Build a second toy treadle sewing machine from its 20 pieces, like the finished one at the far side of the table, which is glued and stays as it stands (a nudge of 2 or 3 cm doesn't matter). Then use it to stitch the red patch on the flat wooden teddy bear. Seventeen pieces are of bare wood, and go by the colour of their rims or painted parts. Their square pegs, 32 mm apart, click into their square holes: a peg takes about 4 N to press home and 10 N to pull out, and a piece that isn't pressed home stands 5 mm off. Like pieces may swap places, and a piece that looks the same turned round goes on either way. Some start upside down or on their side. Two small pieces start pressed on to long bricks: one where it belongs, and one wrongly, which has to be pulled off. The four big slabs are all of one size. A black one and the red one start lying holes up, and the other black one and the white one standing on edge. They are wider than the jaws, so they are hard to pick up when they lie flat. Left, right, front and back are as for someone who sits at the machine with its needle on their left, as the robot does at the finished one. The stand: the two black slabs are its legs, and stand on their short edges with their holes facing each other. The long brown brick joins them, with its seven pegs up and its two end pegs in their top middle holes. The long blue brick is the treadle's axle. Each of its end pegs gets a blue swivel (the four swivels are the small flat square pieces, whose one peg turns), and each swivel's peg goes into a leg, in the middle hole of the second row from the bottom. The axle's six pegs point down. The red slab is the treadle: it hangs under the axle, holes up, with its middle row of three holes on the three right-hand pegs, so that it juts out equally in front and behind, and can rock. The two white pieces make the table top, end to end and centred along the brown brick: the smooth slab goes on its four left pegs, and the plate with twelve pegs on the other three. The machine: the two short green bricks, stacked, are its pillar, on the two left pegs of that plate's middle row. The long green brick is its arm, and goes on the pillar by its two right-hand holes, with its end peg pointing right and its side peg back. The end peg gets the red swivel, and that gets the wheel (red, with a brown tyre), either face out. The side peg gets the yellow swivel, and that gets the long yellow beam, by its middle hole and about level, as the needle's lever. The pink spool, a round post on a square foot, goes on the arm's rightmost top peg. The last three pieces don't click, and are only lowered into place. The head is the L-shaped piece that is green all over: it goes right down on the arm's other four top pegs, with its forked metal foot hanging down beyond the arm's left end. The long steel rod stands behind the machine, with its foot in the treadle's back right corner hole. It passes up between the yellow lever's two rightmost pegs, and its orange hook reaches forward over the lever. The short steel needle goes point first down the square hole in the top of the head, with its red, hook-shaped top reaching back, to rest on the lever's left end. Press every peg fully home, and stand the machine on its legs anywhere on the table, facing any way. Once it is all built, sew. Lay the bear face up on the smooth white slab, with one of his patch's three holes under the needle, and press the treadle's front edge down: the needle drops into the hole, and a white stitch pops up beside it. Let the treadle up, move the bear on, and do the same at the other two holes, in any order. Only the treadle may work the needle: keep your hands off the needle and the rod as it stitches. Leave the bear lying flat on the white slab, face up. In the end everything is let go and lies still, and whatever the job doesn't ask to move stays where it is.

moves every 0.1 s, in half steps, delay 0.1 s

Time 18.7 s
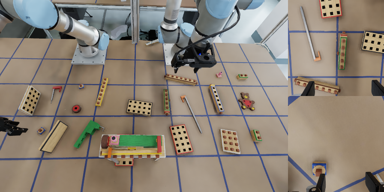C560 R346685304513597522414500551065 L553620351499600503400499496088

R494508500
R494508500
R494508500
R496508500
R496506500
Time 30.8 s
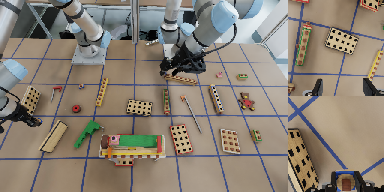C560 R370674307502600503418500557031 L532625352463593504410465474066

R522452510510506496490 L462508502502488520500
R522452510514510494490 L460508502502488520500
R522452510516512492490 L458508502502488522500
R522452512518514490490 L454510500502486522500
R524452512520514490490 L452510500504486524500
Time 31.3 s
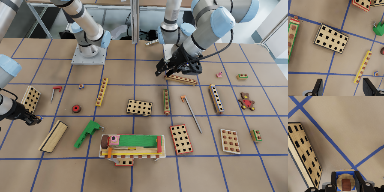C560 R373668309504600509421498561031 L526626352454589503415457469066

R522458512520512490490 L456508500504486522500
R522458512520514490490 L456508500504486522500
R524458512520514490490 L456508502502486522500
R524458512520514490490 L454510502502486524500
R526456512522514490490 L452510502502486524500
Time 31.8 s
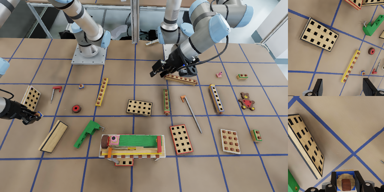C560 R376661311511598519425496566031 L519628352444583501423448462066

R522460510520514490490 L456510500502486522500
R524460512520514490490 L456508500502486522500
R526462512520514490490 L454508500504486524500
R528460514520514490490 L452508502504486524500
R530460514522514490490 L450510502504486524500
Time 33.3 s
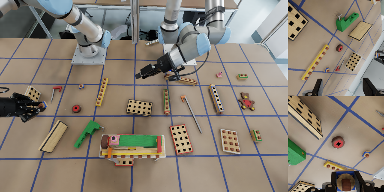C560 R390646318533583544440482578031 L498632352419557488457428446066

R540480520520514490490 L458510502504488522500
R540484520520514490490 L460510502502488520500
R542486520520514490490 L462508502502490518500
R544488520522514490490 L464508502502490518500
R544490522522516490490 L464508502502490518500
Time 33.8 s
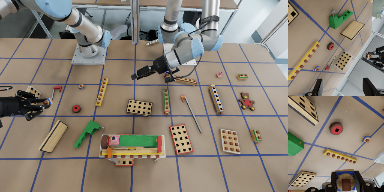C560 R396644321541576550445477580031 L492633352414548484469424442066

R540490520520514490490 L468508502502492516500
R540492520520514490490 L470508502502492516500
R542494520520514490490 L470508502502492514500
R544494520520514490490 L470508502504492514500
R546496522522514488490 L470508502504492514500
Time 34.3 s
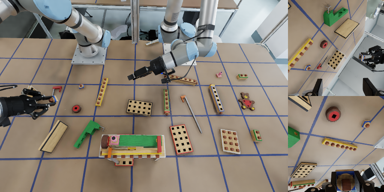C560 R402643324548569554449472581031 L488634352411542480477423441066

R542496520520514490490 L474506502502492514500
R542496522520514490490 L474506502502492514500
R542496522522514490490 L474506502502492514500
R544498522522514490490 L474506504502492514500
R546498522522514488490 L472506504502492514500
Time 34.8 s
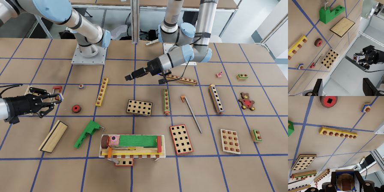C560 R408643327557559558453465581031 L484635352409535476486422439066

R542498520520514490490 L474506504502494512500
R542498520520514490490 L474506502502494514500
R542498522522514490490 L474508502502492514500
R544496522522514490490 L472508502502492514500
R546496522522516490490 L472508502502492514500
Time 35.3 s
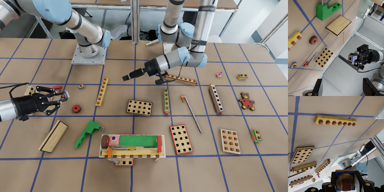C560 R415642330564549559457458580031 L480636352408529473494422438066

R542496520520514490490 L474506500502492512500
R542498520520514490490 L472506500502492514500
R542496522520514490490 L470506500502492516500
R544496522522514490490 L468508500502490516500
R546496522522514488490 L466508500502490518500
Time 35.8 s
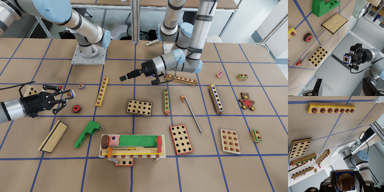C560 R420642333570540559461453579031 L476637353407523470501423437066

R542494520520514490490 L470508500502490516500
R542494520520514490490 L466508500502490518500
R542496520520514490490 L464508500504490518500
R544494522522514490490 L460508498504488520500
R546494522522516490490 L456510498504488522500
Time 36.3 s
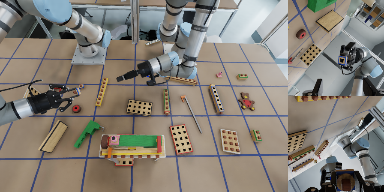C560 R427642336577528557464446576031 L470638352408514465513424436066

R542494520520514490490 L460508498502488522500
R540494520518514490490 L458508496502490520500
R536494518518512492490 L458506494502490516500
R534494518516512492490 L458506492502492514500
R532494516516510492490 L458506490502492512500
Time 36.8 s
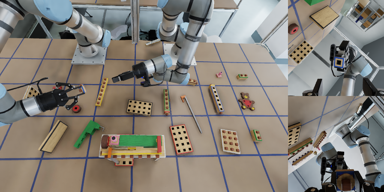C560 R433642339582518554466440572031 L464639352409506459524427436066

R530494514514510494490 L460506490502494510500
R528496514514508494490 L464504490502494510500
R526496512512508494490 L466504492502496508500
R522496510510508494490 L470504492502496508500
R522496510510508496490 L478504494500496506500
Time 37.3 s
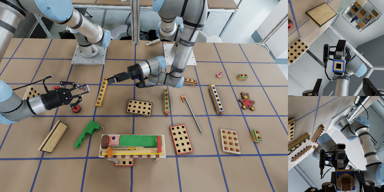C560 R438642341585512551467436569031 L459640350410501457529429436066

R520496510510506496490 L486502496
R520496510508506496490 L492502498
R518494510508506496490 L496502498
R518494508508506496490
R516494508506506496490
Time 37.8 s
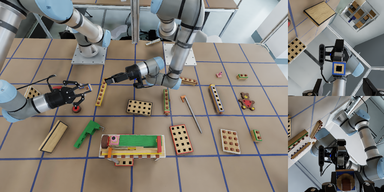C560 R440642343587507549468433567031 L457640350410500456532429437066

R514496506506504496490
R514496506506504496490
R512496506506504498490
R512496506504504498490
R510496504
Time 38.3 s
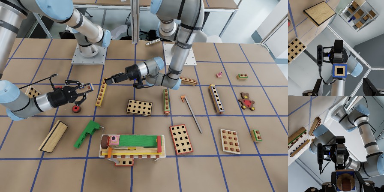C560 R442641343588504547468432566031 L457640350410500455532429437066

R510496504504502498490
R510496504
R508496504504502498490
R508498504
R508498504504504498490
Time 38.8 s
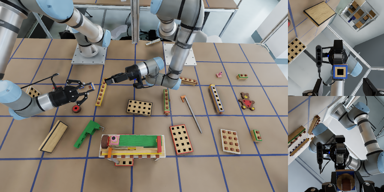C560 R443641344589502546468430565031 L457640350410500455532429437066

R508498504
R508498504504504498490
R508496504
R508496504
R506496502
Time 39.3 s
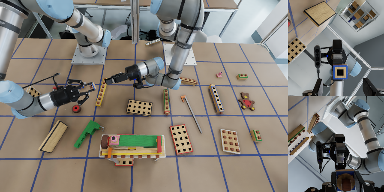C560 R445642345590501544469429564031 L457640350410500456532429437066

R504496502
R504496502
R502496502
R502496500
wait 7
L490498496
L482498492
L474496488
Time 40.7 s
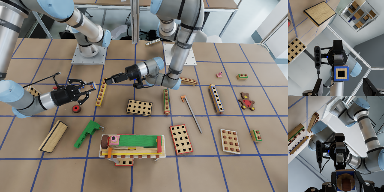C560 R445641345590501544469429564031 L457640349410500455532429437066

L474498490
L474500490
L474504490
L474504490
L476504490
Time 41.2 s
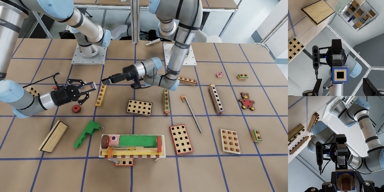C560 R445641345590501544469429564031 L453639348410499455532429437066

L476504490
L478504490
L480504490
L482506492
L484506492
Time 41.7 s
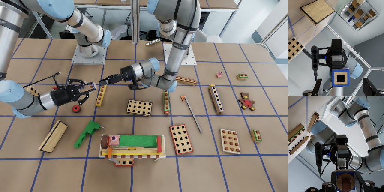C560 R445641345590501544469429564031 L450639346410499455532429437066

L484506494
L486506494
L488504496
L488504496
L490504496
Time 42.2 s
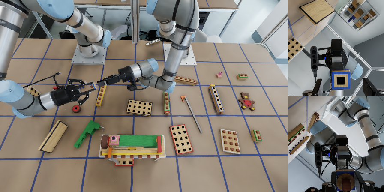C560 R445641345590501544469429564031 L448639346410499455532429437066

L490506496
L490506496
L490506496
L490506496
L490506496
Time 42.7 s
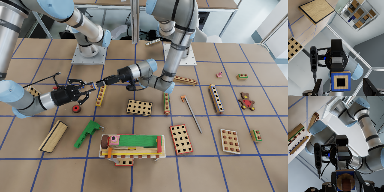C560 R445641345590500544469429564031 L447639345410499455532429437066

L490506498
L490506498
L492504498
L492504496
L492504498
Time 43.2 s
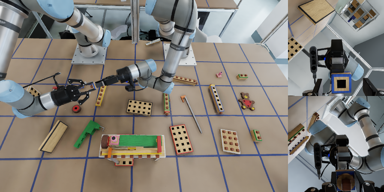C560 R445641345590500544469429564031 L446639344410499455532429437066

L494506498
L496506500
L496506500500502500460
L498506500500502500460
L498506500500502500460
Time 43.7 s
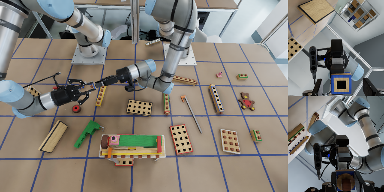C560 R445641345590500544469429564031 L445639344410499456532429437066

L498504500
L500502500500500500460
L500502500500500500462
L500500500500500500470
L500500500500500500470
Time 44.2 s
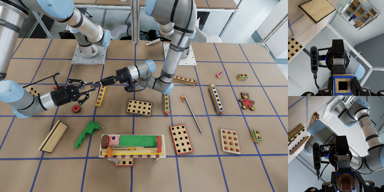C560 R445641345590501544469429564031 L445639344410499456531429437031

L500500500500500500470
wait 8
R500500500502500500528
R500500500502500500528
R500500500502500500528
R500500500502500500528
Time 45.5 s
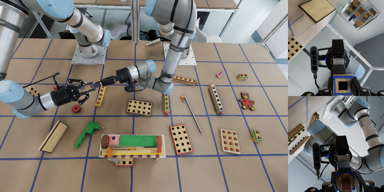C560 R445641345590500544469429564031 L445639344410499456531429437031

R500500500500500500528
R500500500500500500514
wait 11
R490500494
R478500490
R470500486
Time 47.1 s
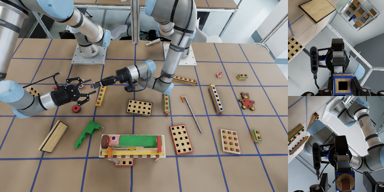C560 R445641344590500544469429563059 L445639344410499456531429437031

R462500482 L508508500504498494490
R458500480498500502500 L514514498508498490490
R456498478 L520520498510498484490
R456498478496498504500 L524524496512498480490
R464498482 L522520498510498484490
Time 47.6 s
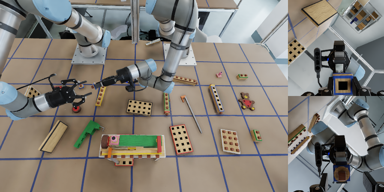C560 R440641342590501544469429564059 L446641344410504456529429435031

R474500488492496508500 L524522498512498482490
R482500492486494512500 L528526498514498478490
R488502494482492516500 L532530498516498476490
R490500496480490518500 L534530498516498474490
R492498498478490520500 L536532498516498474490
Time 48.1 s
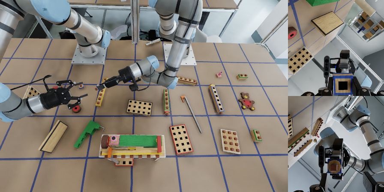C560 R435641340588509547471432567059 L450645344412518456521431430031

R494498498478488522500 L538534498518496472490
R494498498476488522500 L538536498518496472490
R494498498478490522500 L536534500518496472490
R494498498478490522500 L538536500518496472490
R494496496478490522500 L538536500518498472490
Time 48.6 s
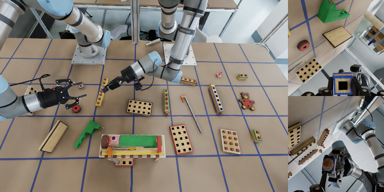C560 R434641340583524550475437573059 L456649344417534456513435425031

R496496498476490522500 L540536500518498472490
R496498498478490522500 L538534500518498472490
R496498498478490522500 L538534498518496472490
R496498498478490522500 L538534498518496472490
R496496498476488522500 L540536498518496470490
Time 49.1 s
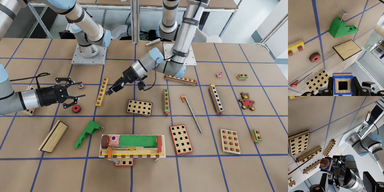C560 R433641339577539550477443579059 L461654343423550459505441419031

R496496498478488520500 L538534500516498472490
R496496500478488522500 L538534500518498472490
R496496500478490522500 L538532500518498472490
R496496500476490522500 L538532498518496472490
R496496498478490520500 L538532498516496472490
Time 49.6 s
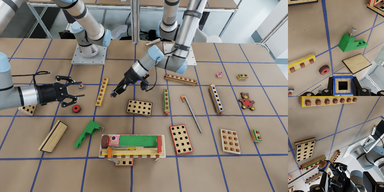C560 R433641339570552549479449583059 L466659343431563463499448415031

R496496498478490520500 L538532498516496472490
R496494498478490522500 L538532498518498472490
R498494500476488522500 L538532500518498472490
R498494500478490522500 L536532500518498472490
R498494500476490522500 L536532500518498472490
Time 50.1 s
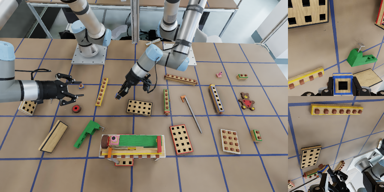C560 R432640339561565546479457588059 L472664343442575468493456410031

R498494500478490522500 L536532500518498472490
R498494500476488522500 L538532500518496472490
R498494500478490520500 L536530500516496472490
R500494500478490522500 L536530500516496472490
R500494500478490522500 L538530500518498472490
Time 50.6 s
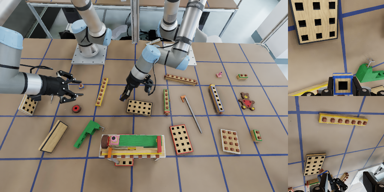C560 R432639338550576541478465591059 L477669343454585474489466407031

R500494500476488522500 L538532500518498472490
R500494500478490520500 L536532500518498472490
R498494500478490520500 L536536500518498472490
R498494500478490522500 L536536500518498472490
R498494500476488522500 L538538500518498470490
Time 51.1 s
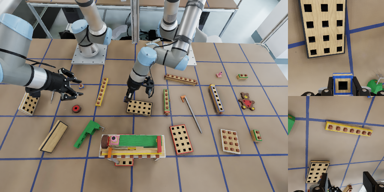C560 R431639338538586533477474594059 L484674343469593482486477404031

R500494500478490522500 L536536500518498472490
R500494500478490522500 L536536502518496472490
R500494500478490520500 L534536502518496472490
R498494500478490520500 L532534502518496474490
R498494500480490518500 L530534500516498474490
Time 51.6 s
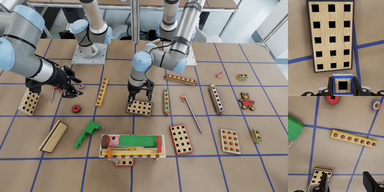C560 R431638338527593525474482595059 L488678343482598490485487402031

R498494500482492516500 L524530500514498478490
R500494500486494514500 L520530500510498484490
R500496500488494512500 L514528500508498488490
R500496500490496510500 L510528500506498490490
R500498500490496508500 L508528500506500492490
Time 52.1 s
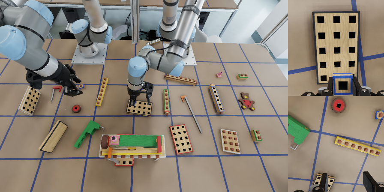C560 R431637338518597518471488595059 L492683343493600496485495401031

R500498500492496508500 L506526500504500494490
R500498500492496506500 L506524502504500494490
R500498502494496506500 L506522502
R500498502494496506500 L504520502
R500498502494498506500 L504520500504500496490
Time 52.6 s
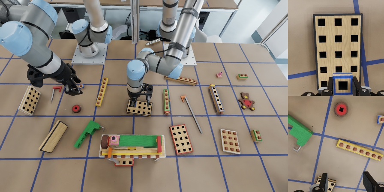C560 R431637338514598514470491595059 L493686343496600498485497401031

R502498502496498504500 L504518500
R502498500496498504500 L504516500
L504516500
R500498500496498504500 L502514500
L502514500502500498490
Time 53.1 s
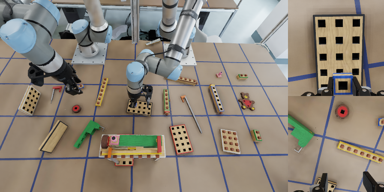C560 R431637338512599512469492595059 L494688343497600499485499401031

L502514500
R500498502498500502500 L502512500
R500498500498500502500 L502512500502498496490
R500500500498498502500 L502512500
L502512500
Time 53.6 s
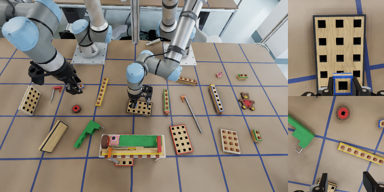C560 R431637338510599510468493595059 L494689343498600499486499401031

L502510500
R500498500490496508500 L502508500
R498496498484492514500 L502506500
R498494498478490520500 L500506500
R498494498482492518500 L500504500
